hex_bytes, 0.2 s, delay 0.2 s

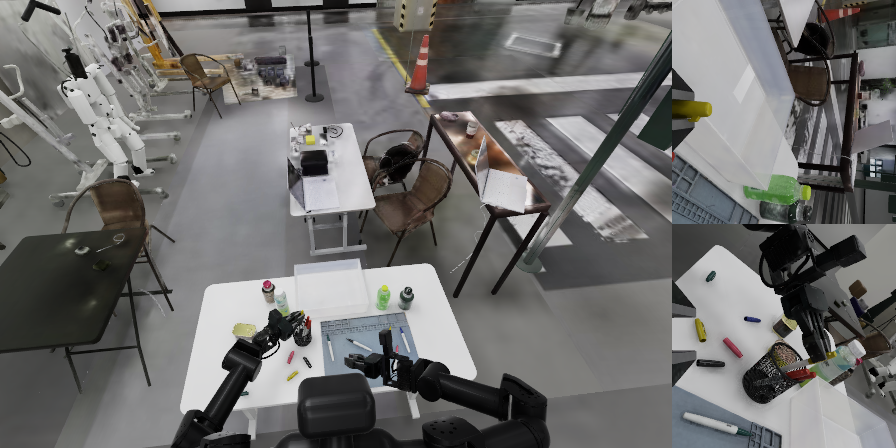R 30 1153 445, -84 40 37, 54 58 60, 25. L -172 1193 643, 65 29 71, 74 1 -68, 14. Camera 1349, -1 71 70, 100 2 0

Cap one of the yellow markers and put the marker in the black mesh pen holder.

7FE805800800800800C2B7F0802804800800800FFF
